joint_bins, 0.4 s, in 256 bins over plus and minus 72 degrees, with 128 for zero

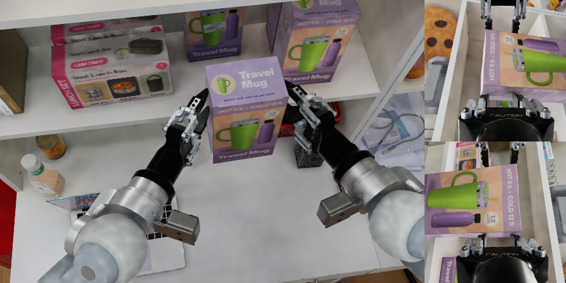R joints -21 41 13 129 -28 -28 -58, 553 -128 547, 90 40 -17, 18 0 98, 46. L joints 13 -57 -1 -127 37 32 61, 546 10 551, 84 -52 -14, -18 -2 -98, 46. Camera 169 40 1172, 44 -5 -90, -11 -99 0

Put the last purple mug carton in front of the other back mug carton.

146 145 108 98 112 132 134 114 122 115 130 157 140 116 123 114
